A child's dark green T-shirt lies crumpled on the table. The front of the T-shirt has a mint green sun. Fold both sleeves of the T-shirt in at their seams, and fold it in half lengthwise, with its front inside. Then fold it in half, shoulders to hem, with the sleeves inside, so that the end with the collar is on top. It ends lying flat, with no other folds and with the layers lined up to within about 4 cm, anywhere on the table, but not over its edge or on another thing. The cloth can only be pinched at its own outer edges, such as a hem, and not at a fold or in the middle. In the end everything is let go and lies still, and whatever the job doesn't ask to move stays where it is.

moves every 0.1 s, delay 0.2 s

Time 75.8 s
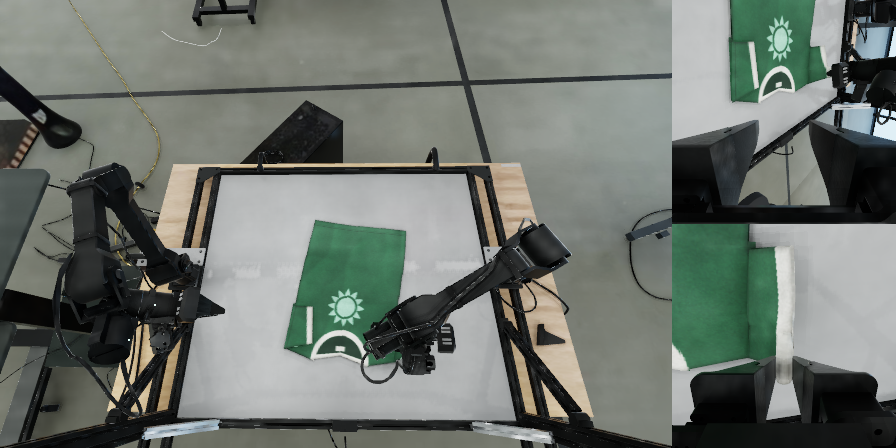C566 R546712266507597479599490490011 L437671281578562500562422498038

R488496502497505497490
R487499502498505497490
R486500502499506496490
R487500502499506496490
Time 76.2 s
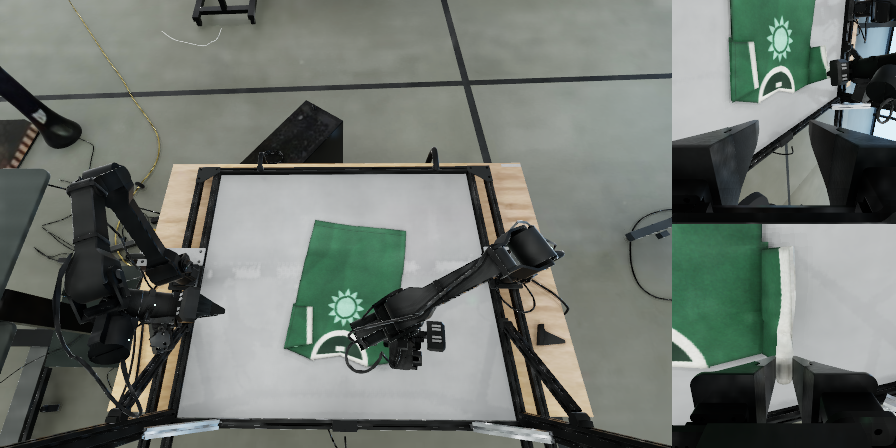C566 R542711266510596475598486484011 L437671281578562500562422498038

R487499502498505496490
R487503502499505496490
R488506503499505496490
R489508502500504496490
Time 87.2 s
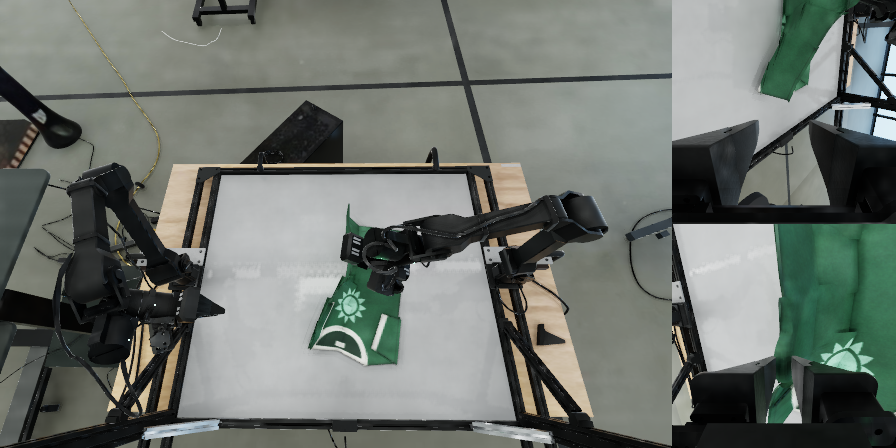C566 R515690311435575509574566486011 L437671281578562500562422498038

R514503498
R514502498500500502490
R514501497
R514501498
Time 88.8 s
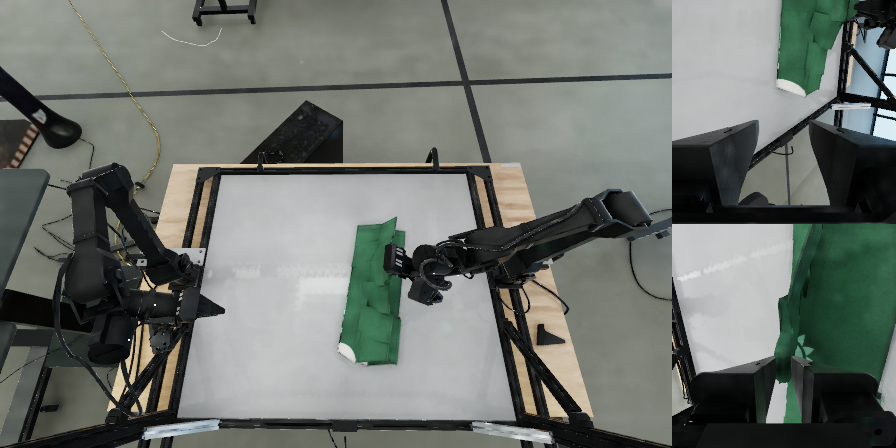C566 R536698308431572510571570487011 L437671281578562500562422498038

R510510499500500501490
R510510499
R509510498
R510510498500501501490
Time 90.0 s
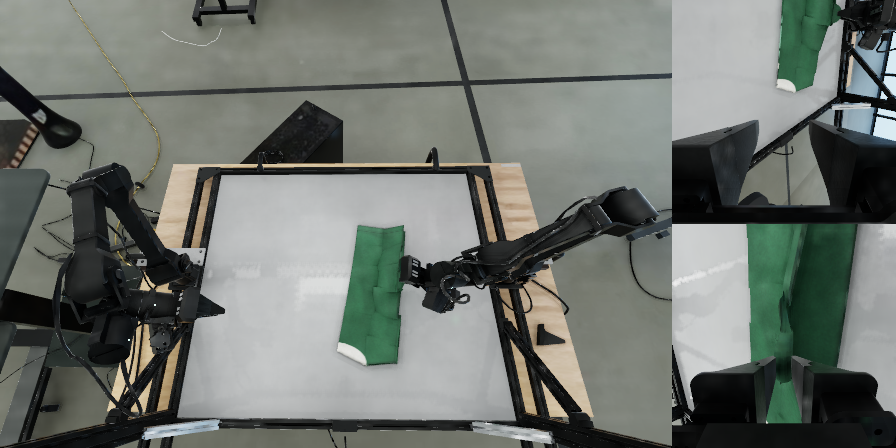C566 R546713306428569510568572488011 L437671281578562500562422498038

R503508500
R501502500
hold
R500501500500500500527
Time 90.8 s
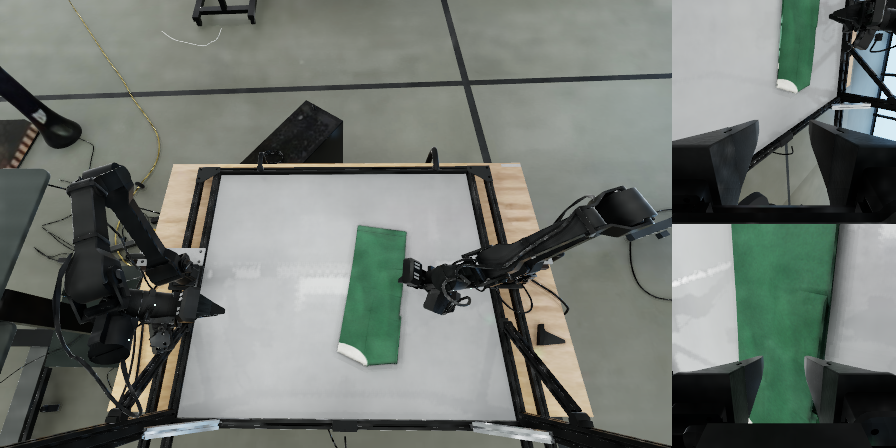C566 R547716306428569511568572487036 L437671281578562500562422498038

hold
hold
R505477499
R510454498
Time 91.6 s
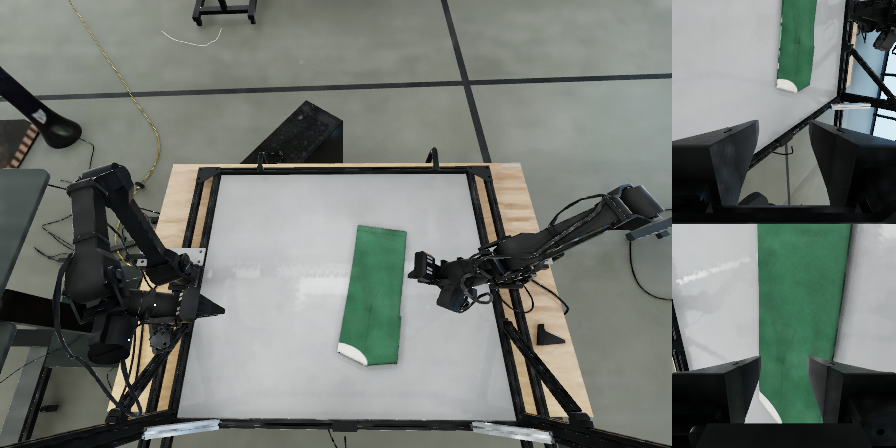C566 R554697305428569510568572488037 L437671281578562500562422498038

R519470498
R506490500
hold
hold
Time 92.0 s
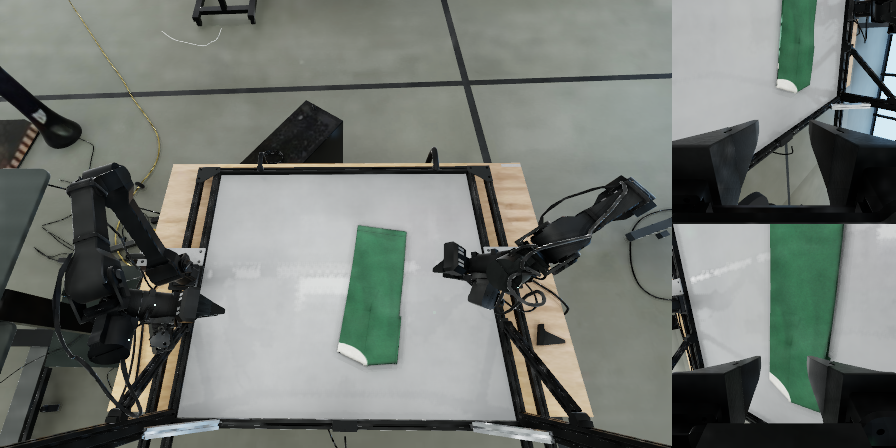C566 R562684304428569511568573487037 L437671281578562500562422498038

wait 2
L500500499
L502499495499499502500
L506498491498497504500
L510498486496494506500
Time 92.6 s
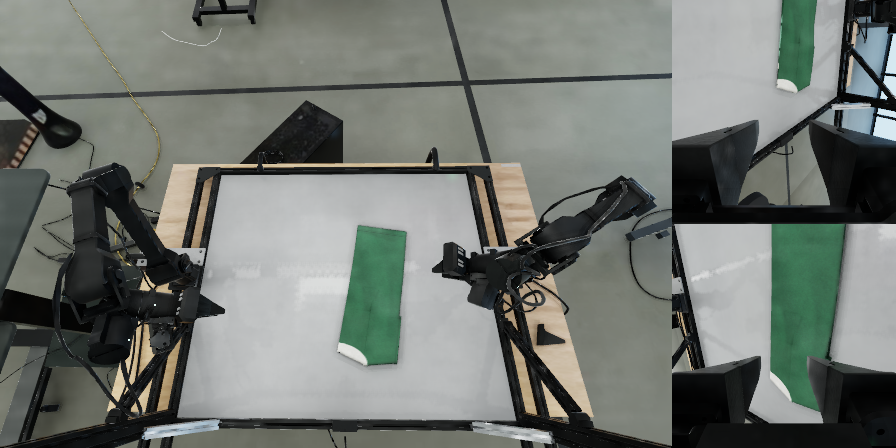C566 R562684304428569511567573488037 L437671280578563500563422498038

L514499482495492507500
L518499478494491509500
L522501475493490510500
L528505473492489511500
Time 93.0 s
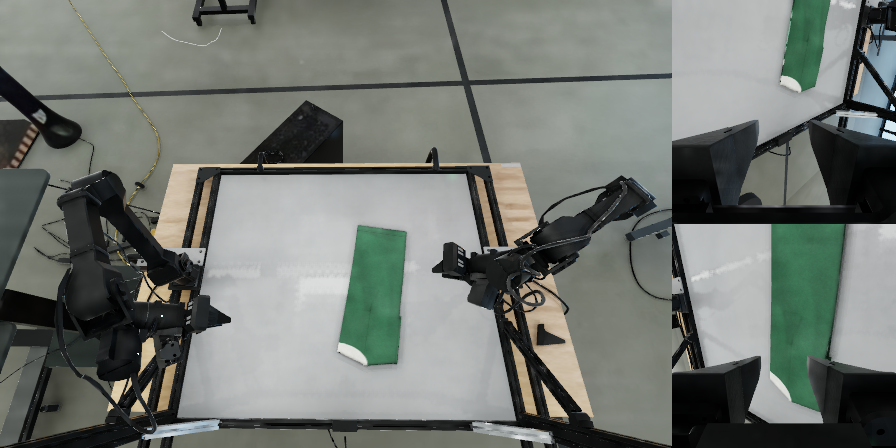C566 R562684304428569511568573488037 L442671273571570503570429510038

L534509472491487511500
L540514472490486512500
L545518474489485513500
L549523477488485513500
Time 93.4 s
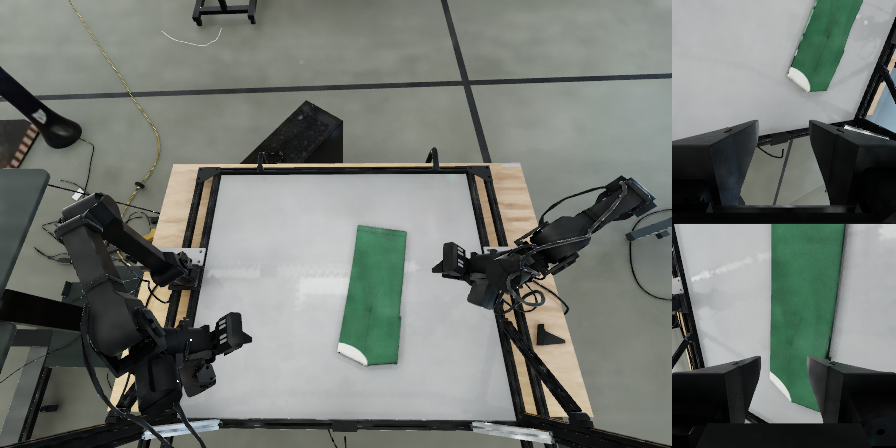C566 R562684304428569511568573488037 L453674264560580506576441528038

L552527480488484512500
L554532485488483512500
L555535491488483511500
L555539496488484511500
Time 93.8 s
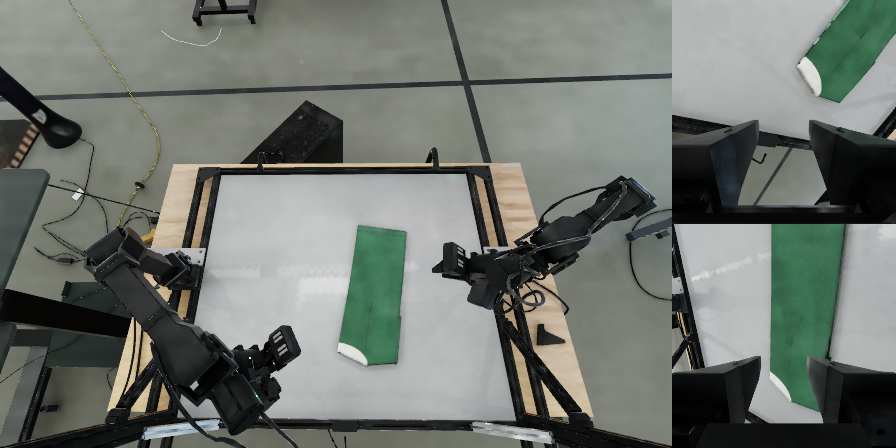C566 R562684304428569511568573488037 L475687256542591504574464557038

L552540501488485510500
L548540505488485509500
L543538509490486508500
L537536511491487507500
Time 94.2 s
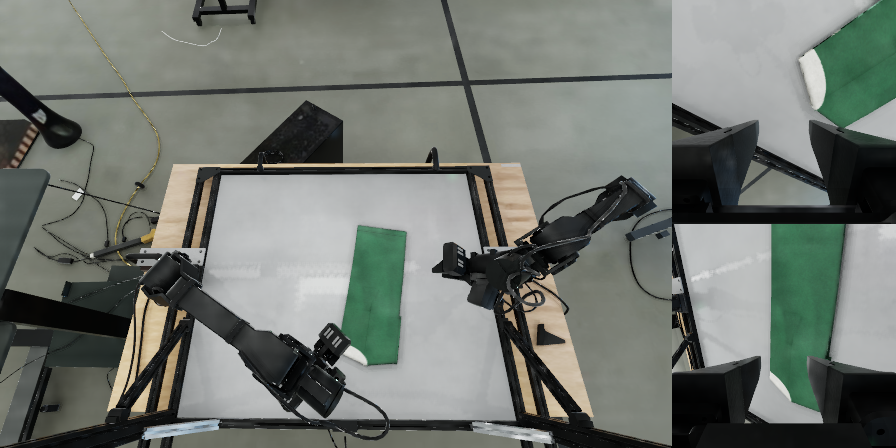C566 R562684304428569511568573488037 L493702256530595498564482575038

L530532511492490506500
L523526511493492505500
L517519508495494503500
L510511504497496502500
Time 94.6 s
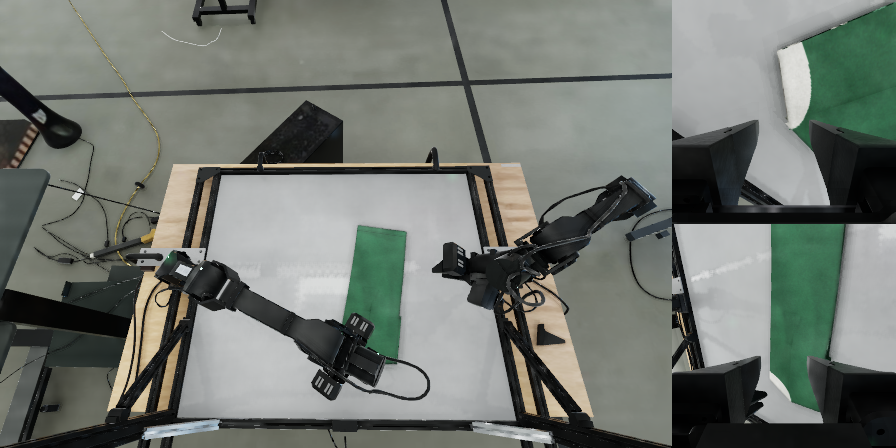C566 R562684304428569511568573488037 L506716261522597491551497586038

L504505501
hold
hold
hold
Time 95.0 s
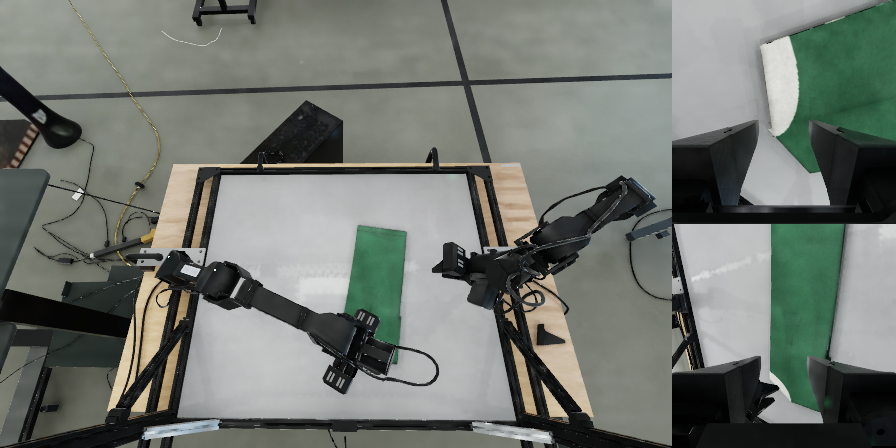C566 R562684304428569511568573488037 L509721262520597488547501588038

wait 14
L499502500500500500506
L499505500500500500506
L500504500
L501504500
L500502500
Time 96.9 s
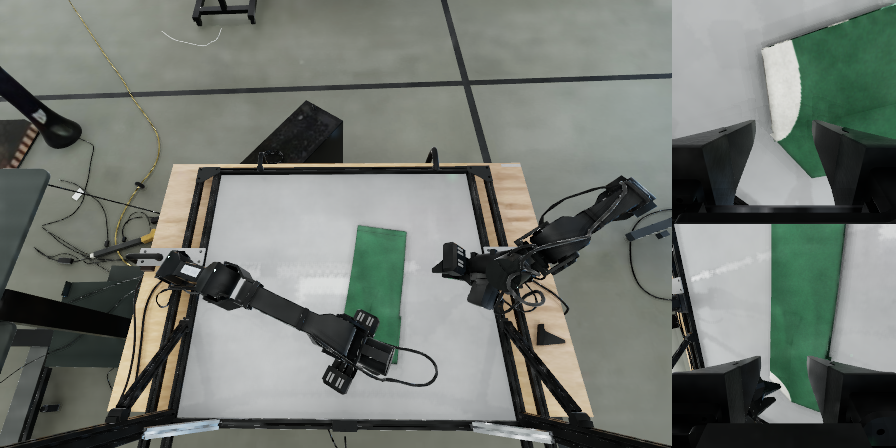C566 R562684304428569511568573488037 L509722262520597488547501588043

L500503501
L500504501
L501504500
L500505500
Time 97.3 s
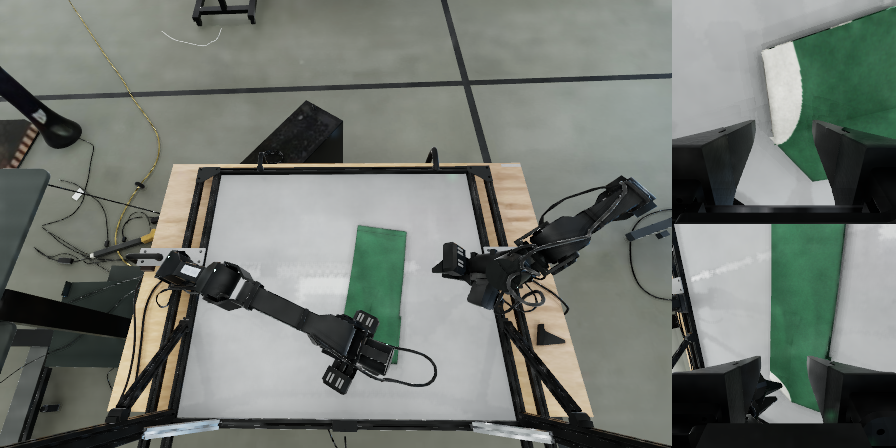C566 R562684304428569511568573488037 L509724262520597488547501588044

L500504500
L500503500
L500504500
L500504500
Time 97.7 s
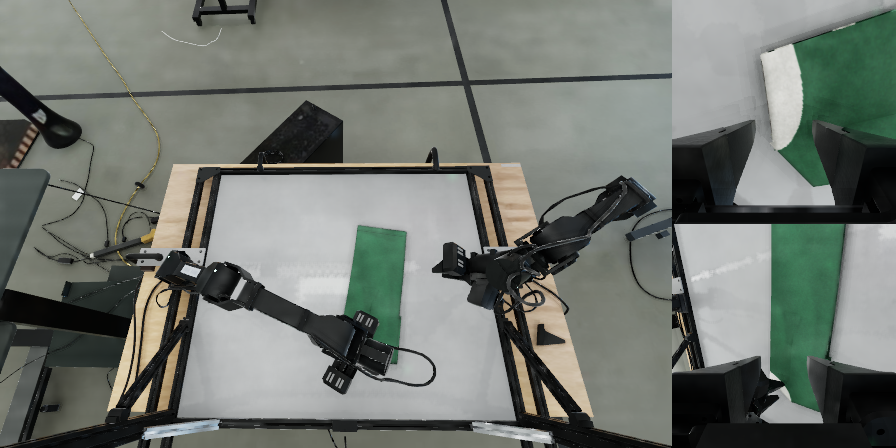C566 R562684304428569511568573488037 L509725262520597488547501588044

L500504500
L500504500
L500504500
L500504500
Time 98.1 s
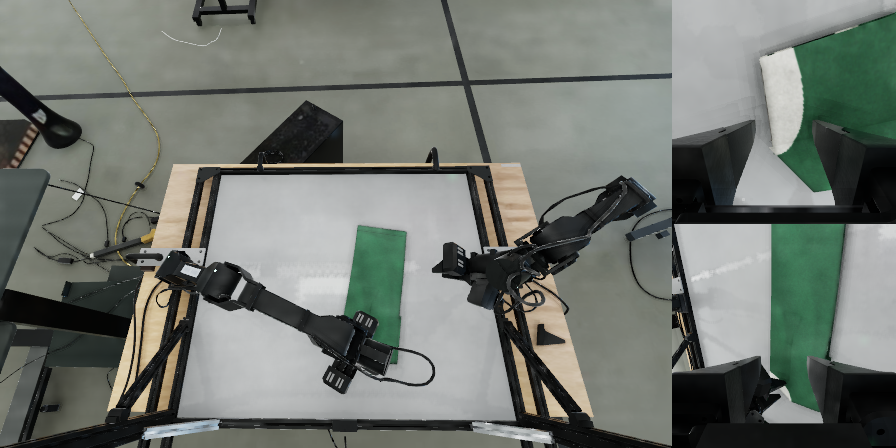C566 R562684304428569511568573488037 L509727262520597488547501588044

L500505500
L500505500
L500500500
L500500500
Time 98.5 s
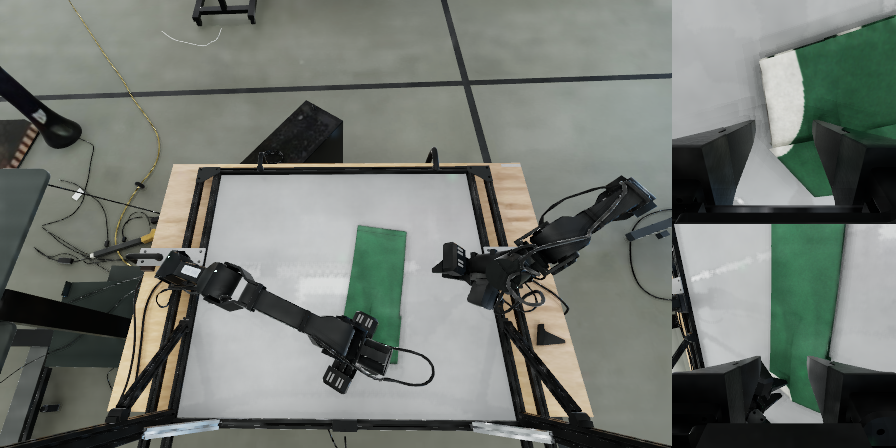C566 R562684304428569511568573488037 L509727262520597488547501588044

hold
hold
L500500500500500500460
L500501500500500500460
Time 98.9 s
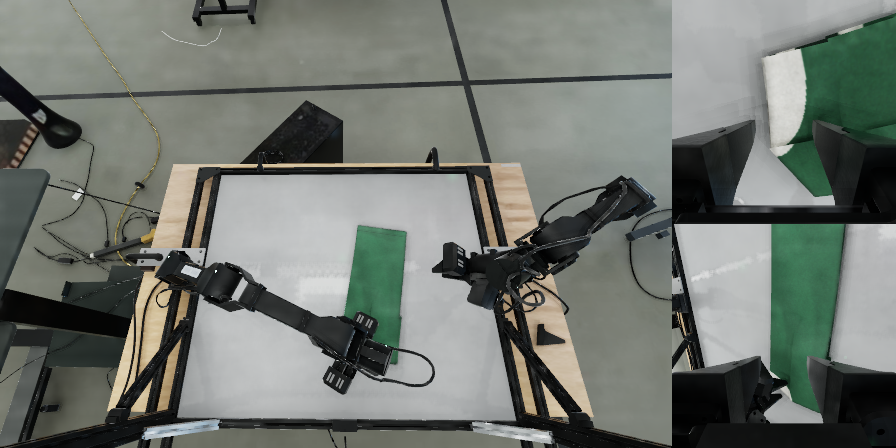C566 R562684304428569511568573488037 L509727262520597488547501588044

L500500500500500500470
L499501501500500500489
L500500501500500500489
L500500501500500500489
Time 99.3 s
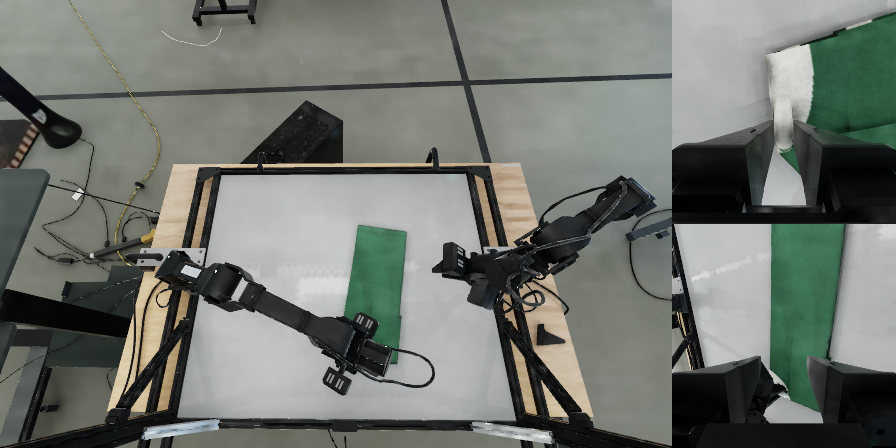C566 R562684304428569511568573488037 L509727261520597487547502588013

hold
hold
hold
hold
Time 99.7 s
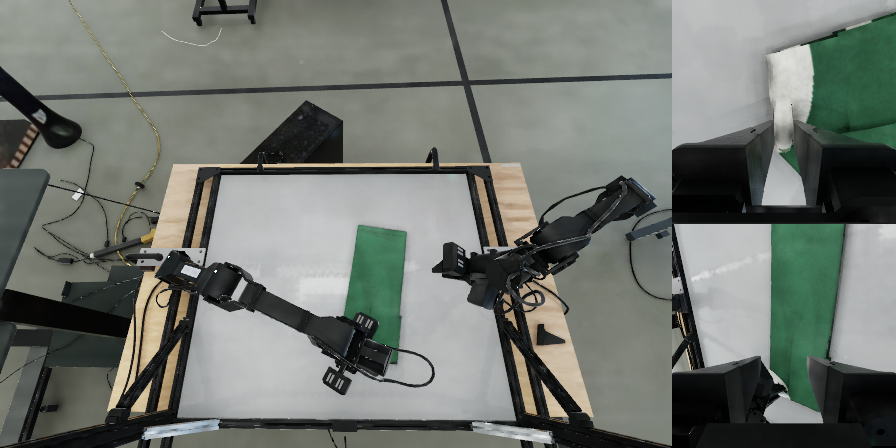C566 R562684304428569511568573488037 L509727261520597487547502588013

L500476502495499497490
L501451504490498495490
L504437509488497493490
L504437513487496492490
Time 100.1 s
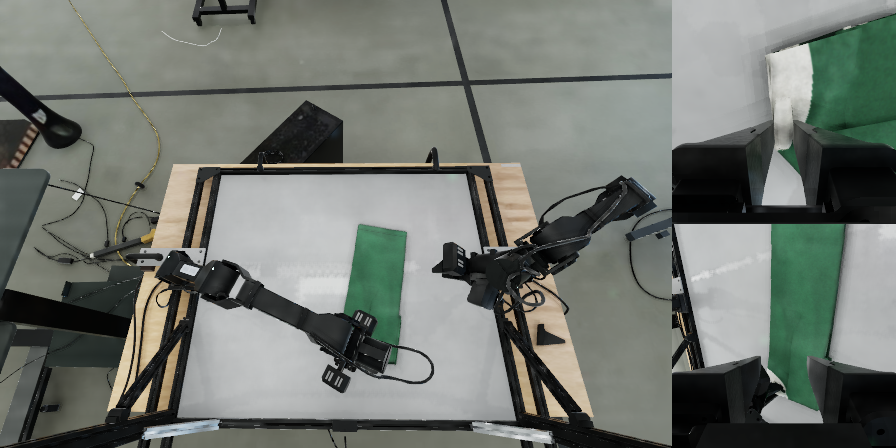C566 R562684304428569511568573488037 L509720263523596483545505589012

L504443522488495493490
L505445528488495493490
L507451537489494493490
L508456543490493494490
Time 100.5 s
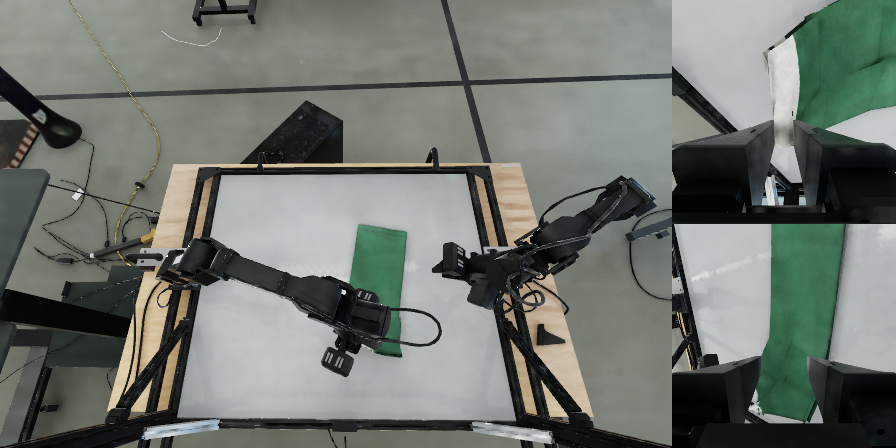C566 R562684304428569511568573488037 L511698271533589469539516591012

L506473531493495497490
L504485517496497498490
L502492510497499498490
L502492512497498498490
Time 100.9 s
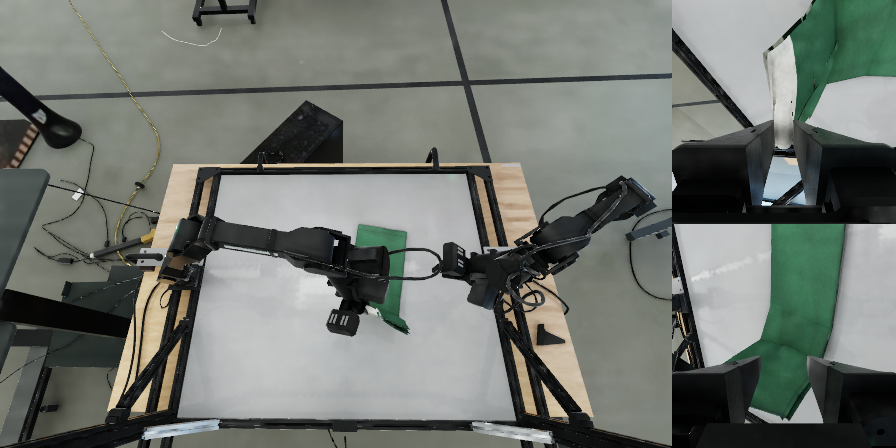C566 R562684304428569511568573488037 L513688284540584464533523592012

L503491513498498499490
L503491511498498499490
L503491511497498498490
L502492512497498498490
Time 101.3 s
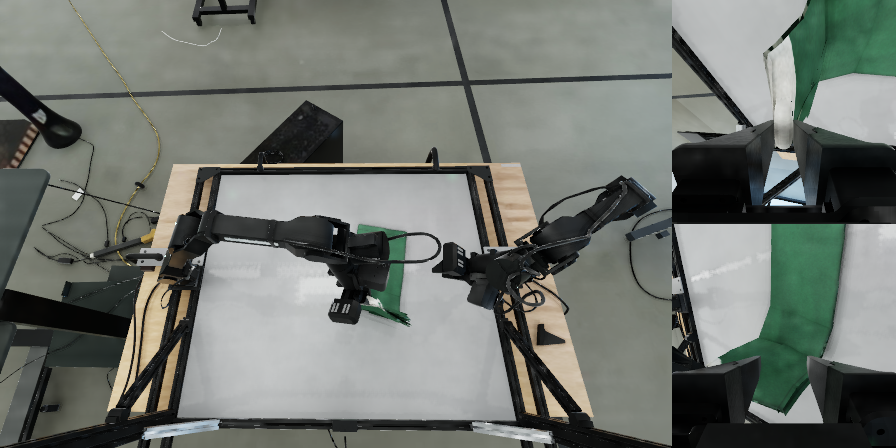C566 R562684304428569511568573488037 L514686290542583463530526592012

L502493509
L502494508498499499490
L502495510498499499490
L503495513498498499490
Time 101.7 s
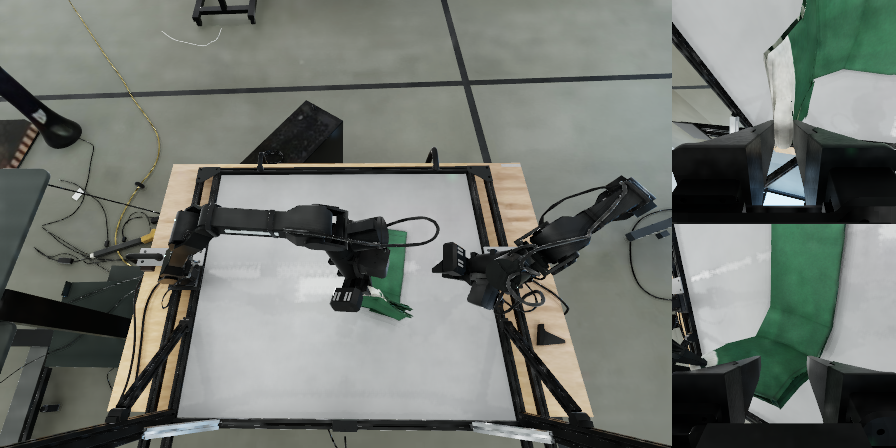C566 R562684304428569511568573488037 L515684294544581462527529592012

L503496513498498499490
L503496512497498499490
L503495513497498499490
L503495513497498499490
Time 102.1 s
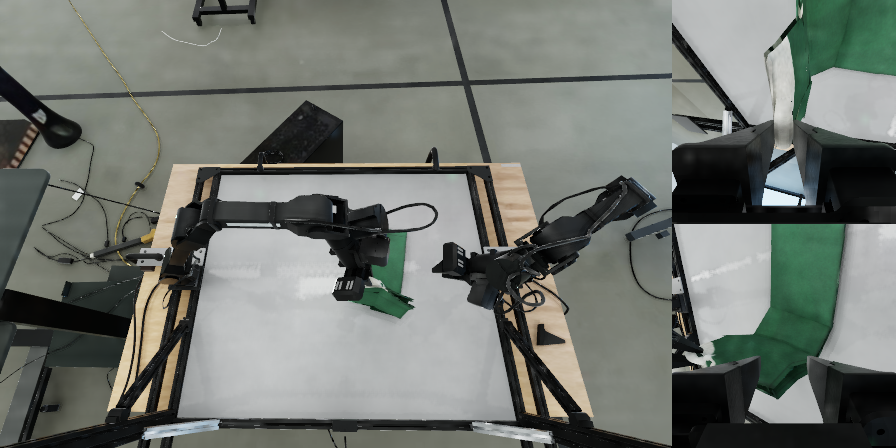C566 R562684304428569511568573488037 L515684299545580460524532592012

L503495513
L502496507499499499490
L502498507498499500490
L502499510497499500490
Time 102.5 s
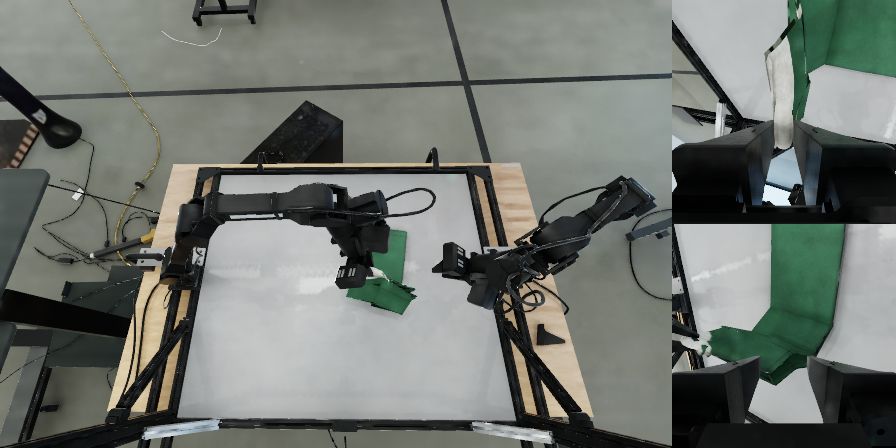C566 R562684304428569511568573488037 L516683305546579460522534591012

L503498513497498499490
L503498514498498499490
L503499513498498499490
L503498512498498499490
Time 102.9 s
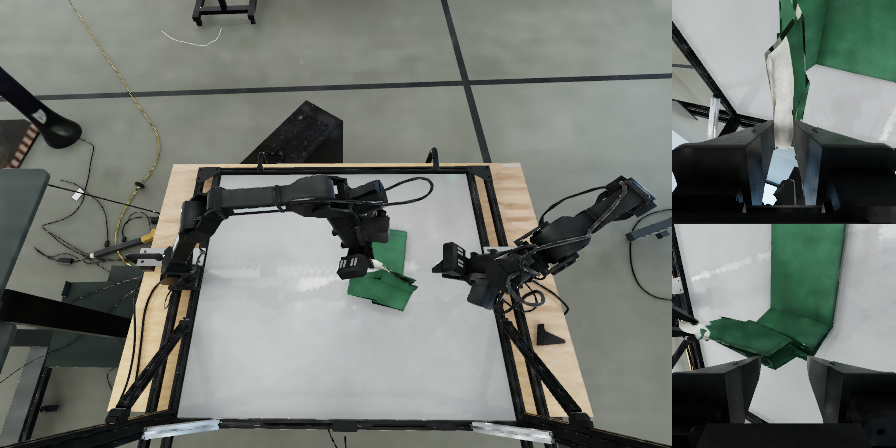C566 R562684304428569511568573488037 L517684310547578458518538591012

L503499513497498500490
L503499513497498499490
L502498509
L502500507499499500490
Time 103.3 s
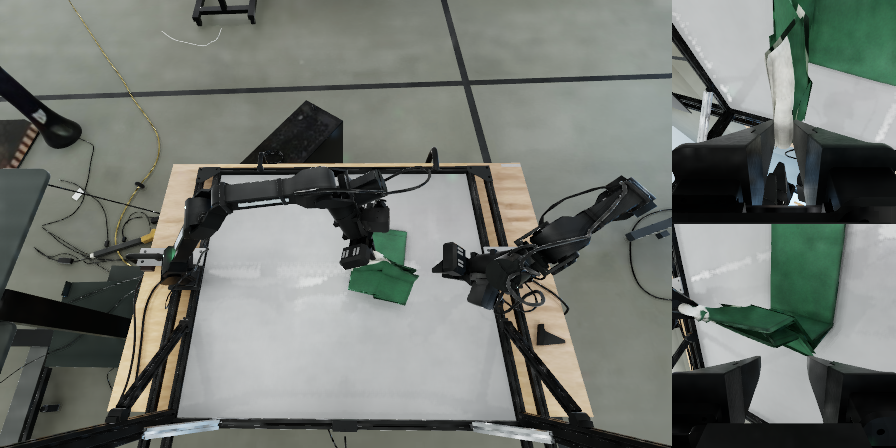C566 R562684304428569511568573488037 L518684315548577457515541590012

L503501509498499500490
L503503512497498500490
L503503513497498500490
L503503511497498500490
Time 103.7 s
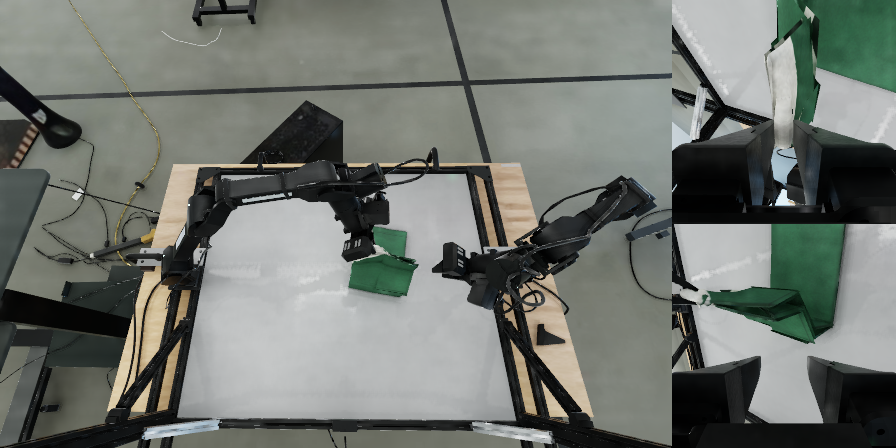C566 R562684304428569511568573488037 L518686319549576457512543589012

L503502511
L503503512498498500490
L503503512497498500490
L502501507
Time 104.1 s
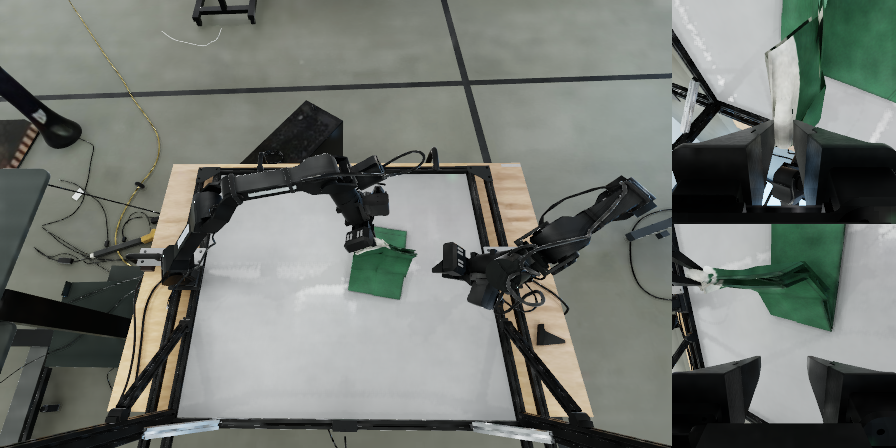C566 R562684304428569511568573488037 L519689325549575456509547588012

L502502507498499499490
L502505508498499500490
L503507509497498500490
L503507510497498500490
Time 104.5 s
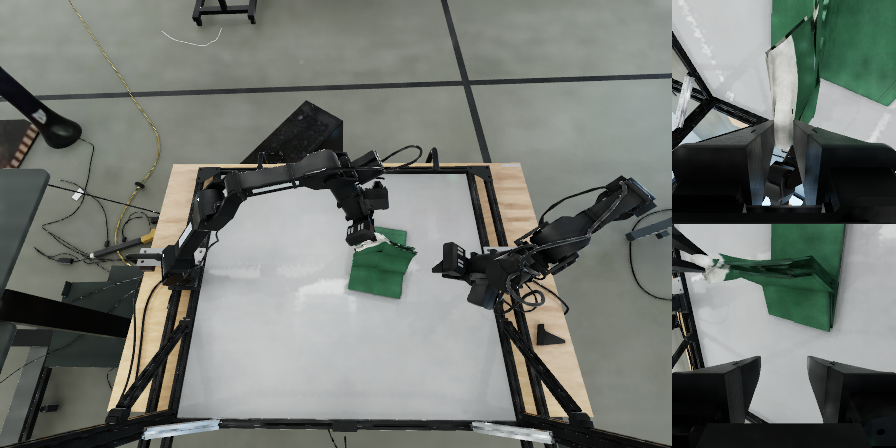C566 R562684304428569511568573488037 L519691328550574454507549587012

L503506510497498500490
L503506510497499500490
L503506510497499500490
L503506510497498500490
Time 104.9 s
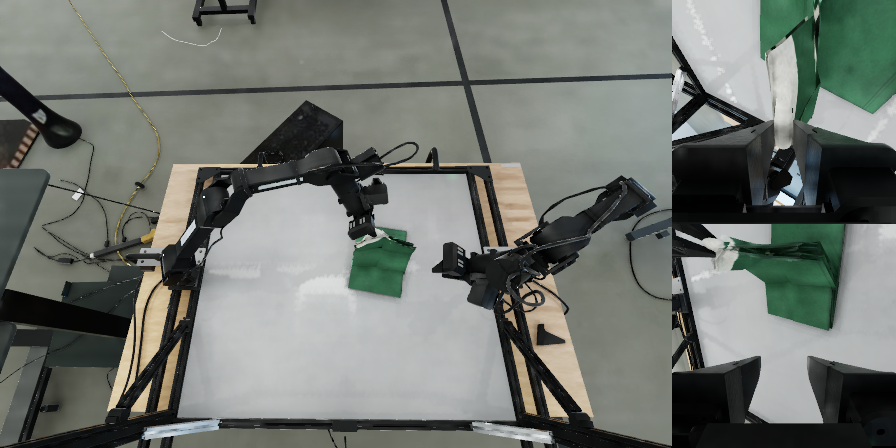C566 R562684304428569511568573488037 L520695332550572453503553585012

L502503507
L502504505497499500490
L502507505496499500490
L502509507496499500490
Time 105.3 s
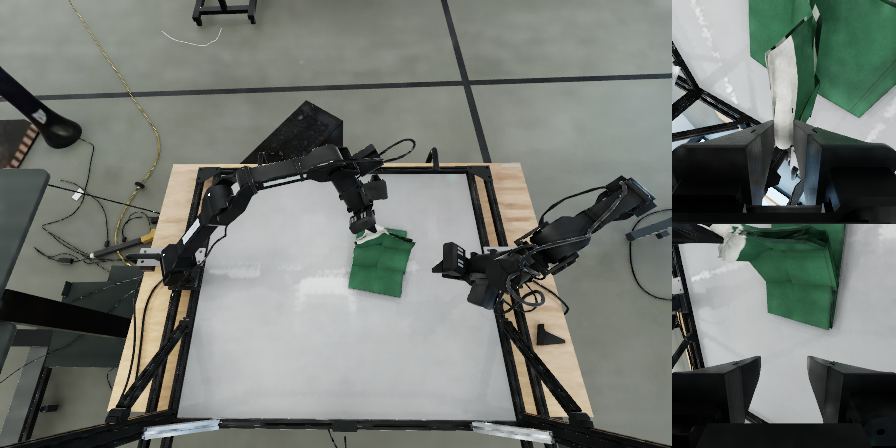C566 R562684304428569511568573488037 L520698336551571452500556583012

L502510508497499501490
L503509507497499500490
L503509507496499500490
L503509507496498500490
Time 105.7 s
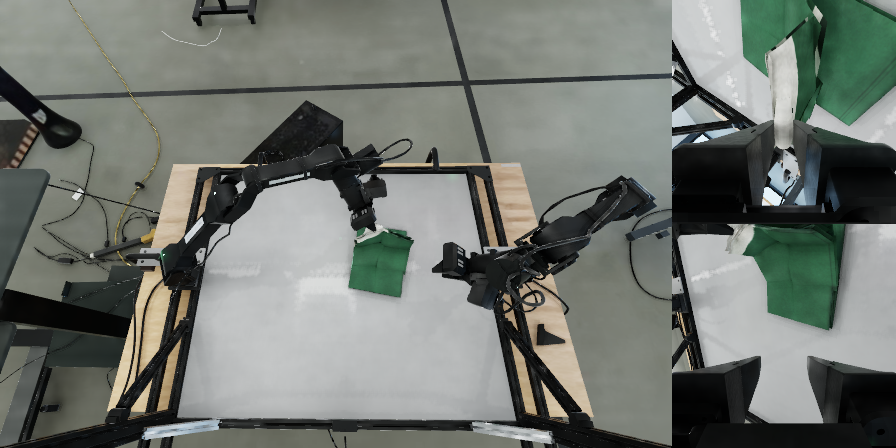C566 R562684304428569511568573488037 L521703339550569449497561579012

L502509507496498500490
L502505504
L502507503498500500490
L502509503497500500490
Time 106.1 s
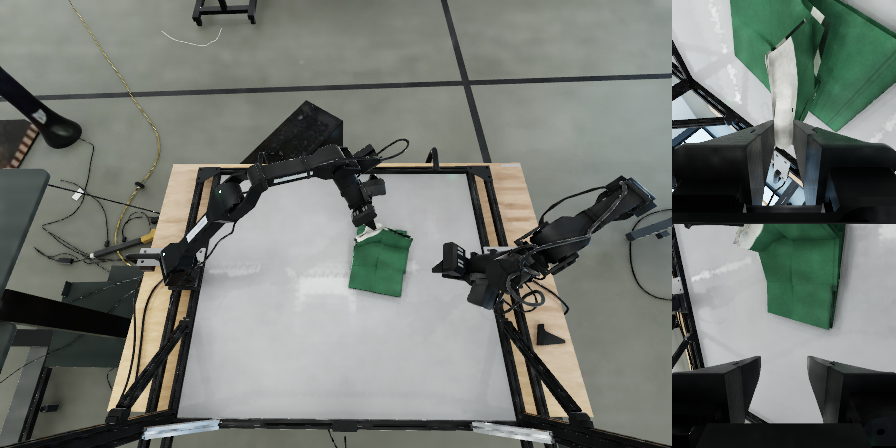C566 R562684304428569511568573488037 L521708342551567447494565576012

L502510503496499500490
L502511504496499500490
L502512504496499500490
L502511503496499500490
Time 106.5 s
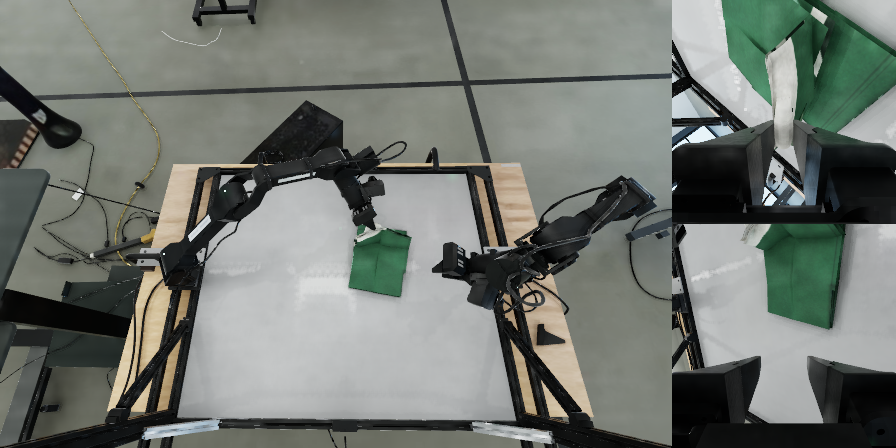C566 R562684304428569511568573488037 L521713344551565444492568572012

L502512503496499500490
L502512503496499501490
L502509502497499500490
L501505499
